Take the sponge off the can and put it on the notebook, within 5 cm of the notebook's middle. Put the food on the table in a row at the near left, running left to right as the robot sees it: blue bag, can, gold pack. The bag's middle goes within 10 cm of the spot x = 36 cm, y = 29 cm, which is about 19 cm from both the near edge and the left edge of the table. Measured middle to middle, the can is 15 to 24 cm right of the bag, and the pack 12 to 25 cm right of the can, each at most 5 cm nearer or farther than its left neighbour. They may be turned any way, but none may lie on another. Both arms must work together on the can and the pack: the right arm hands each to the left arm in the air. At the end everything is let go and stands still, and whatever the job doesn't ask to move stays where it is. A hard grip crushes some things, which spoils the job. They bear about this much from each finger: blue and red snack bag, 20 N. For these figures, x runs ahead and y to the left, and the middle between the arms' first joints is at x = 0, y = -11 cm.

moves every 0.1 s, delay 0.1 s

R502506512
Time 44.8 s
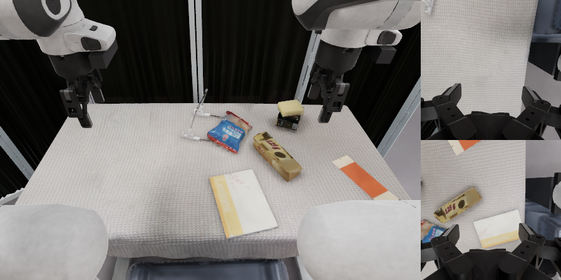C543 R559591368497600499496499400085e559506251 L432591367498600500503500400085e434506249

R505512525500499500500
R509523546500497500500
R513533563498496499500
R517541577497495499500
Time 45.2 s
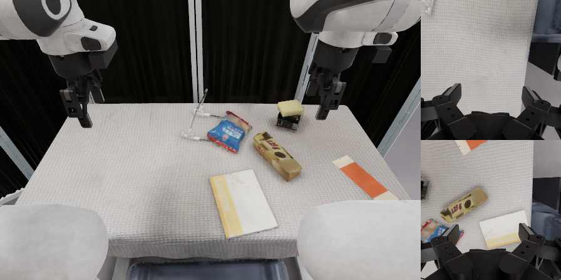C543 R559593375497600503496503400085e559504257 L432591367498600500503500400085e434506249

R519546584496494499500
R521548588495494498500
R521548588496494498500
R521546588496494498500
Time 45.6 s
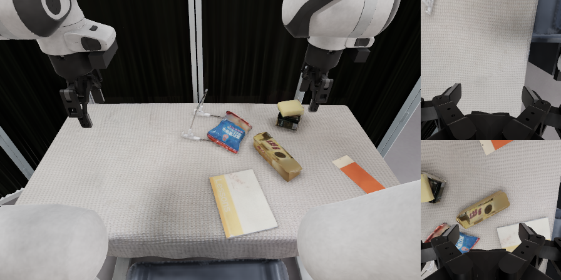C543 R563604396497600502501502400085e559499283 L432591367498600500503500400085e434506249

R520544588497494498500
R520543588498494499500
R520543588499494499500
R519543587499494499500
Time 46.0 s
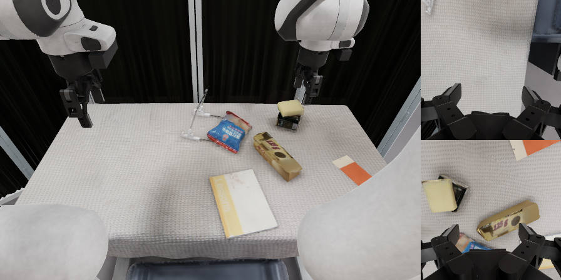C543 R568616420499600501506501400085e560503312 L432591367498600500503500400085e434506249

R519544587499494500500
R516547576499495500500
R513550565499496501500
R508552542498497502500
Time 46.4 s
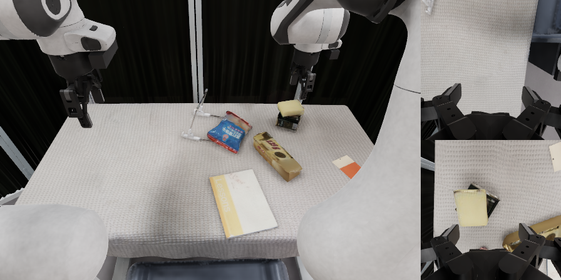C543 R573627443501600501510501401085e561514333 L432591367498600500503500400085e434506249

R504551525498498502500
R502535514
R500520508
R499507506
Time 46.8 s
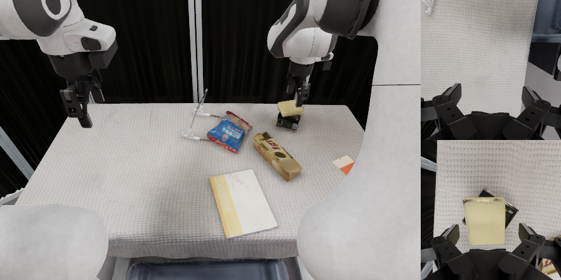C543 R575641450502600499512499401085e561524345 L432591367498600500503500400085e434506249

R499500504
R499500503
R499501502
R499502501
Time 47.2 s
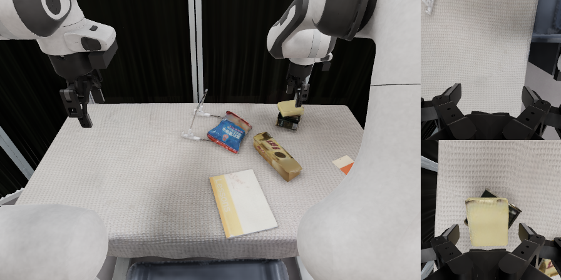C543 R575641451501600499512499401085e562525345 L432591367498600500503500400085e434506249

R500502501
R500502500
R499502500
R499502501
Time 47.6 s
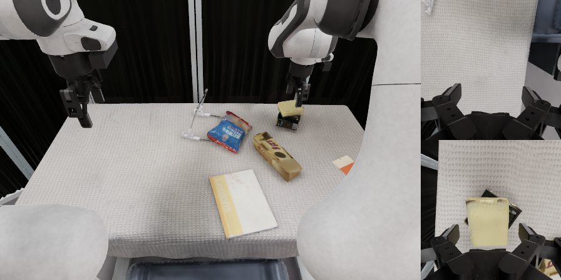C543 R575641451500600500513500401085e562525345 L432591367498600500503500400085e434506249

R499502501
hold
hold
hold
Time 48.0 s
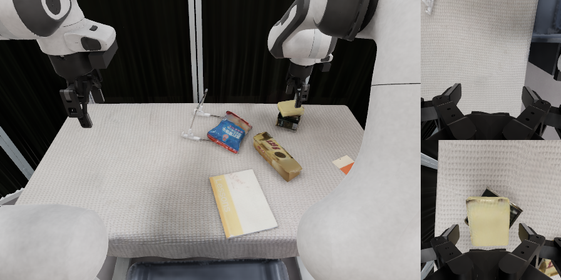C543 R574642451500600499513499401085e562525346 L432591367498600500503500400085e434506249

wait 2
R501507499
R501514500
R501521501
R501526503
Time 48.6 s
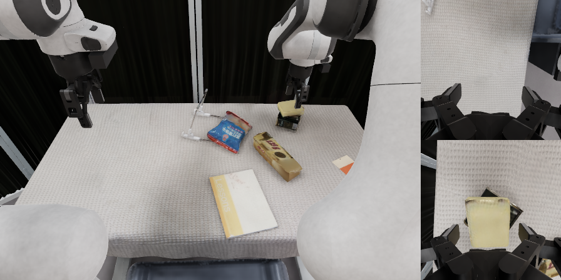C543 R574643451500600499513499401085e562526347 L432591367498600500503500400085e434506249

R501528505502499500500
R501528506
R501519505
R501510505
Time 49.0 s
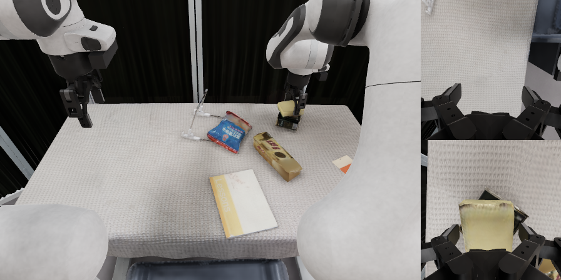C543 R575651451500600498513498401085e562529349 L432591367498600500503500400085e434506249

R500502504502499500460
R500497504502499500460
R500496503502499500460
R500497502501500500465
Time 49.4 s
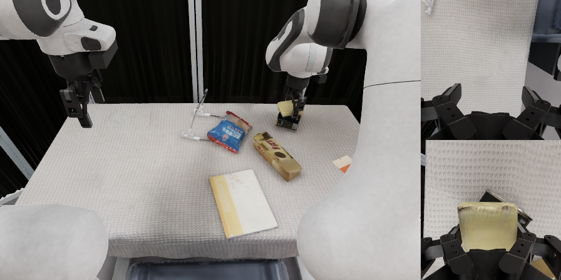C543 R575653452500600499513499401064e562531350 L432591367498600500503500400085e434506249

R500499499500500500476
R500498499500500500476
R498481495500500500476
R497464492
R484461470500497500490
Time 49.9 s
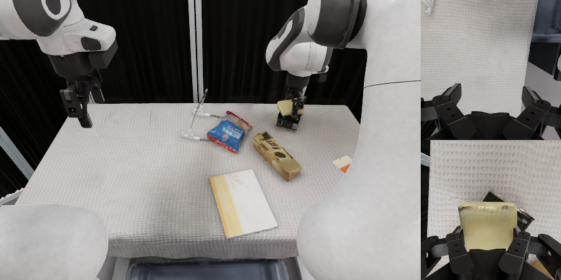C543 R575652453500600500514500401059e562530349 L432591367498600500503500400085e434506249

R472463448500494500490
R460476424499491500490
R454488408499489499490
R453496401500489498490
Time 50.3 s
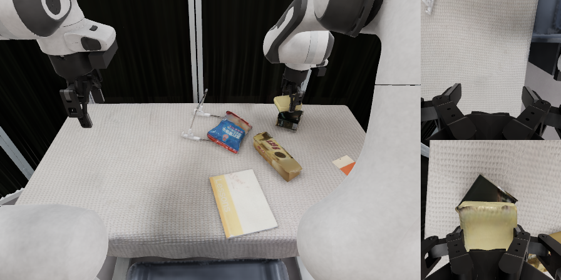C543 R567643444498600499518500402059e561521342 L432591367498600500503500400085e434506249

R454499400501488497490
R457499400501488497490
R458498402501488497490
R459497404502489497490
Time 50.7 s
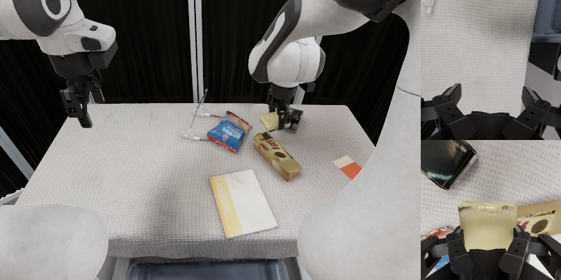C543 R551644419497600498529499404059e557510327 L432591367498600500503500400085e434506249

R460496406502489497490
R460496407502489497490
R460497407502490497490
R461498409503491497490
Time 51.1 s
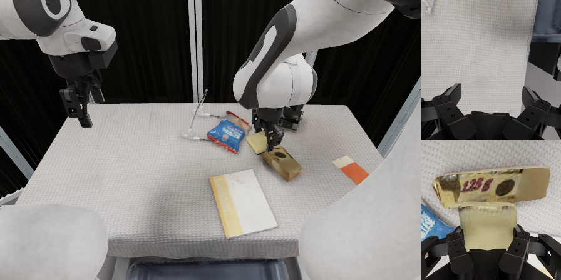C543 R539645398498600497540498408059e554504315 L432591367498600500503500400085e434506249

R461500411503492498490
R467508421503494498490
R472516431503496499490
R481526448
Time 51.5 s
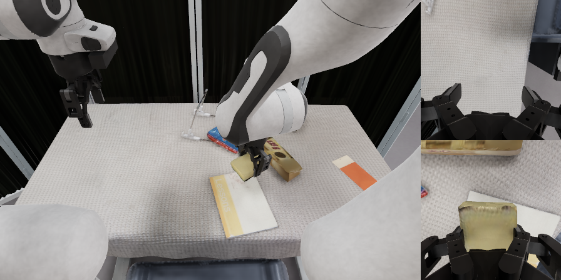C543 R524647372500600498551498414059e552500301 L432591367498600500503500400085e434506249

R488534460
R495527475
R499519485
R500511491
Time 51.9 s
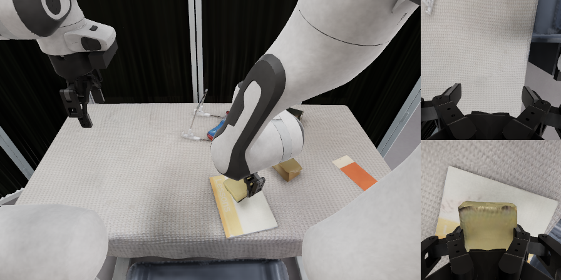C543 R520654361499600499552500415059e550500301 L432591367498600500503500400085e434506249

R500505494
R500502496
R500502496
R501502496
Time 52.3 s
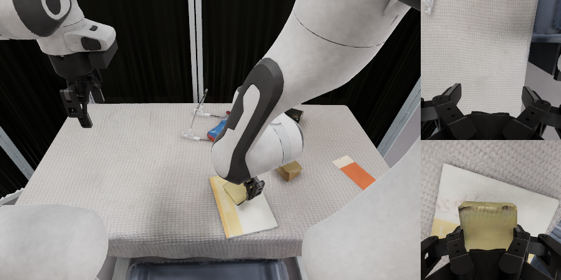C543 R520656361499600499552500415059e549500303 L432591367498600500503500400085e434506249

R501502495
R501502495
R501501497
hold
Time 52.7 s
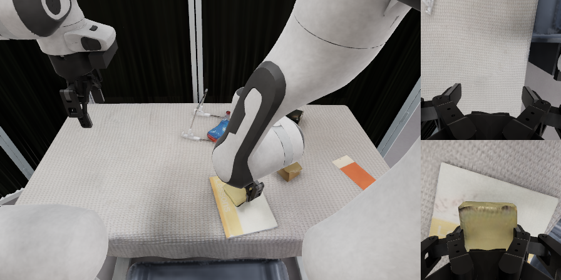C543 R520656360500600500551500414059e549500303 L432591367498600500503500400085e434506249

hold
hold
hold
hold
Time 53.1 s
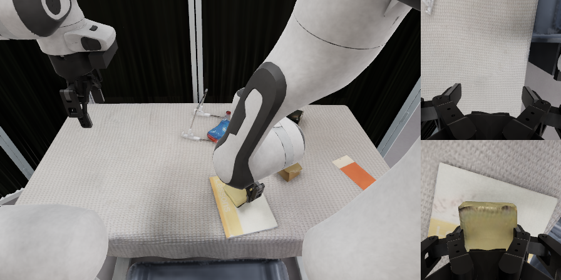C543 R520656359500600500551500414059e549501303 L432591367498600500503500400085e434506249

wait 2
R500507501
R499515502
R499522502
R499529501
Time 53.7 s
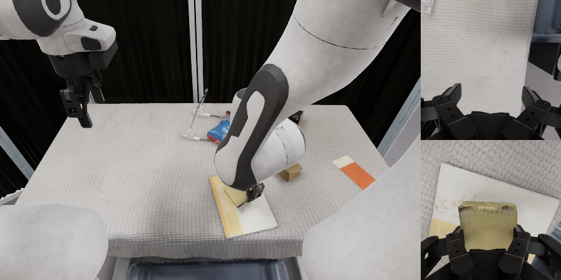C543 R520657360500600501552501414059e549501305 L432591367498600500503500400085e434506249

R499524501
R498517502
R496509505498501500527
R496503506499501500527
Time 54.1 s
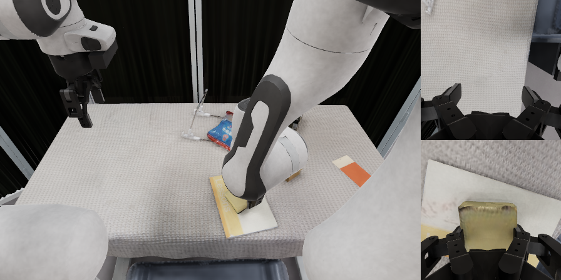C543 R521663359500600500551500414059e547503312 L432591367498600500503500400085e434506249

R496500506500501500527
R497500504500501500519
R499482501499500500506
R500465499
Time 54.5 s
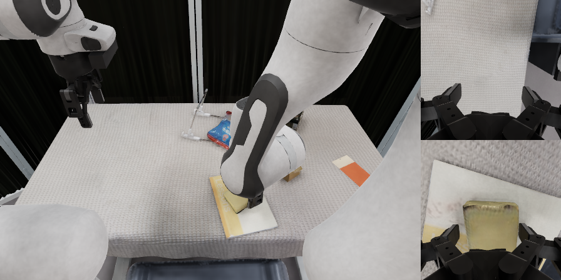C543 R520663361500600501551501414085e547503312 L432591367498600500503500400085e434506249

R507446509499497499500
R517431521500494499500
R534439543501490498500
R545455558500487498500
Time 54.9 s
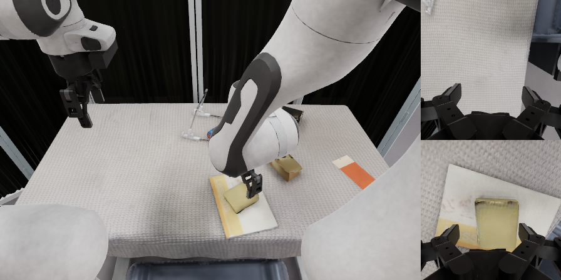C543 R520652364501600498552497415085e549500303 L432591367498600500503500400085e434506249

R552474569498485497500
R555489575496484497500
R553497578494483497500
R550502579494482497500
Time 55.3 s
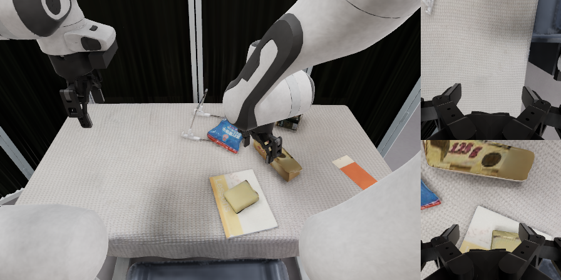C543 R534640384505600499563496422085e553500301 L432591367498600500503500400085e434506249

R547503580494482497500
R546501581494482497500
R546499581494482497500
R546497582494481497500
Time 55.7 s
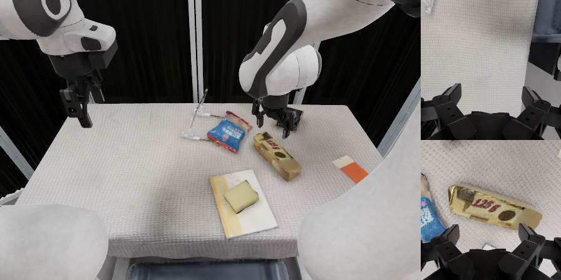C543 R549639407509600496574491433085e556505317 L432591367498600500503500400085e434506249

R546496583495481497500
R546496583495481497500
R545498581495482497500
R544501580495482497500
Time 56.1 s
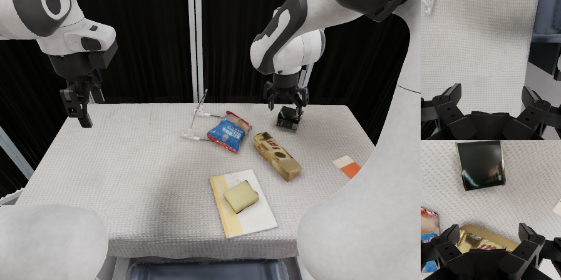C543 R563637431514599494583485446085e559513333 L432591367498600500503500400085e434506249

R533514563496486499500
R523525546496489500500
R512534526497492501500
R505536513498494501500
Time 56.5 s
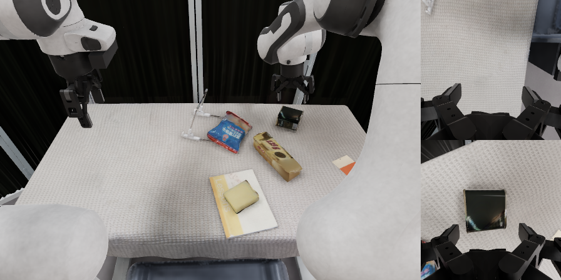C543 R573642448518598493588481456085e562525345 L432591367498600500503500400085e434506249

R501523506499496501500
R501509505500496501500
R501498505500497501500
R501492505501497501500
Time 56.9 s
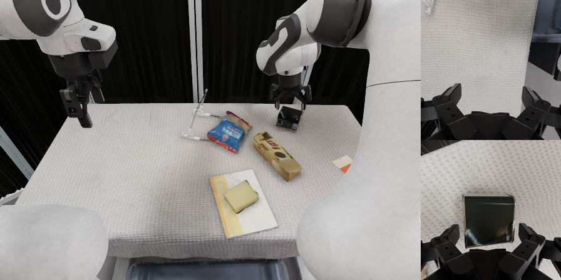C543 R574651449518598491588479458085e562531351 L432591367498600500503500400085e434506249

R501492504501497501500
R501493502500497501500
R500495501500497501500
R500496500
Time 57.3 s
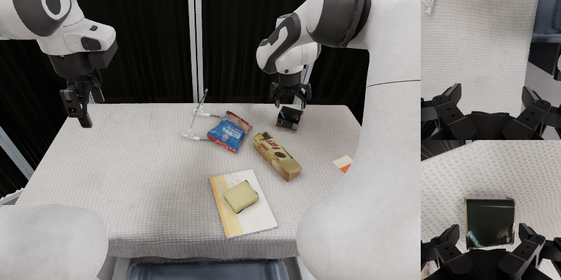C543 R574650451518598492589480459085e562531351 L432591367498600500503500400085e434506249

R500497498
R500497498
R500498497
R499498497
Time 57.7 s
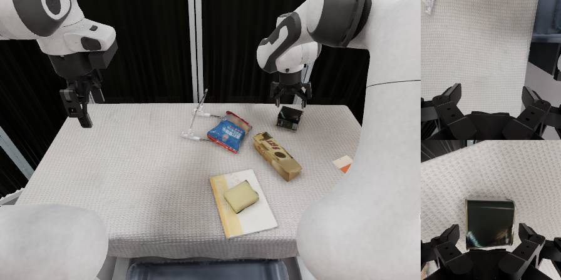C543 R574649451518598492590480461085e562531351 L432591367498600500503500400085e434506249

R498499497
R498500497
R498501497
R498501497
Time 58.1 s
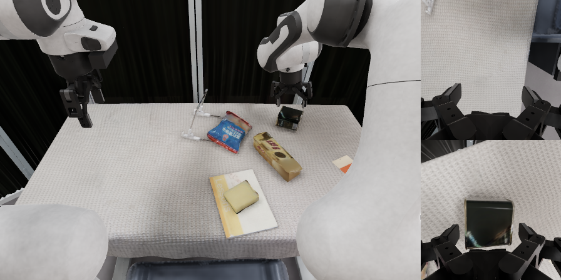C543 R574649451518598492590480461085e563531350 L432591367498600500503500400085e434506249

R498501497
R499500498
R499500498
hold
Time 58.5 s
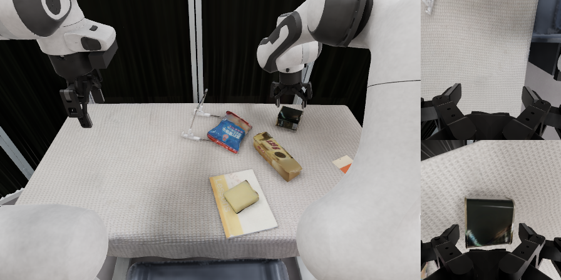C543 R574649451518598492590480461085e563531350 L432591367498600500503500400085e434506249

hold
hold
hold
hold
